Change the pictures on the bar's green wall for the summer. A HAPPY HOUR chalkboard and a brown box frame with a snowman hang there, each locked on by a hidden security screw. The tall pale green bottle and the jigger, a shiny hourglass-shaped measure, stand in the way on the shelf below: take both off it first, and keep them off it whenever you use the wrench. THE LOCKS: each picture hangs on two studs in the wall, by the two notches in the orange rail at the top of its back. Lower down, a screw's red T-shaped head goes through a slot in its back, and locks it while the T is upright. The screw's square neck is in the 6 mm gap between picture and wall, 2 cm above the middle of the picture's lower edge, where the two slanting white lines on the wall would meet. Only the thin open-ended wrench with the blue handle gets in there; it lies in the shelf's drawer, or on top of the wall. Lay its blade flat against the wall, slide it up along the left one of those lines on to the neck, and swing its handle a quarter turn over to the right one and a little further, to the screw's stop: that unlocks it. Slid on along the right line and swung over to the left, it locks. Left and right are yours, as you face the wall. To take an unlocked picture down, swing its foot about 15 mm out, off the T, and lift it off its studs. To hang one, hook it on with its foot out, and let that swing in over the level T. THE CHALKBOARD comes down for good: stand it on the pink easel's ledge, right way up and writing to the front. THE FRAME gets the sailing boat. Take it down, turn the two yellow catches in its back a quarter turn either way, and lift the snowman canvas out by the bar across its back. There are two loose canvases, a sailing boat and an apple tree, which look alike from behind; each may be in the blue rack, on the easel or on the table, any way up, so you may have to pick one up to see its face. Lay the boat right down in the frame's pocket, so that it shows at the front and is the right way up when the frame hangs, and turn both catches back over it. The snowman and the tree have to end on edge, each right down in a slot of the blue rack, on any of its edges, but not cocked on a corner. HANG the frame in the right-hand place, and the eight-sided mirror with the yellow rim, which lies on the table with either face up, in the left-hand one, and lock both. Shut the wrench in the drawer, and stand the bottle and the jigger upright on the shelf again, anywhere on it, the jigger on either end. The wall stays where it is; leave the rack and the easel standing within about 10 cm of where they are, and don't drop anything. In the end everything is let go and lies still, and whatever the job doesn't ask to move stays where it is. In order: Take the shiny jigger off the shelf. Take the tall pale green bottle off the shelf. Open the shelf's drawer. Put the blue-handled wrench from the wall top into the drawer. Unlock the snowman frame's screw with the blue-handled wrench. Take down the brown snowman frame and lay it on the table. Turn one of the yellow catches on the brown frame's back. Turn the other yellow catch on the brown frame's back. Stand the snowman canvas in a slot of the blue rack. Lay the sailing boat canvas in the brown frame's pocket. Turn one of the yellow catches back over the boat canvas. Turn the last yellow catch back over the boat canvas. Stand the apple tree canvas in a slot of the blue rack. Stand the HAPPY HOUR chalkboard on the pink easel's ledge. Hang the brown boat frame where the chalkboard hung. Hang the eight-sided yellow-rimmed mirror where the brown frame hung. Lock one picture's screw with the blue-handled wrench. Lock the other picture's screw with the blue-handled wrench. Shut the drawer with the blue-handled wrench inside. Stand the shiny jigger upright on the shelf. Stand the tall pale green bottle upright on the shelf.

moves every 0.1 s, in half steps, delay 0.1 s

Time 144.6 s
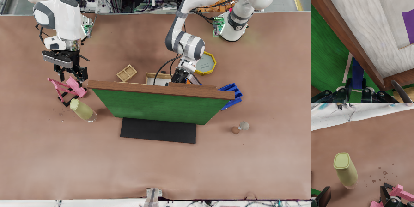C570 R396696343476580445406495533085e363590472 L506716326453522415451413505018e572611445

L498490500
L498490500
L502500500496500490490
L506508498496500482490
L510514498494500474490
L512520498494500470490
L514524498496500468490
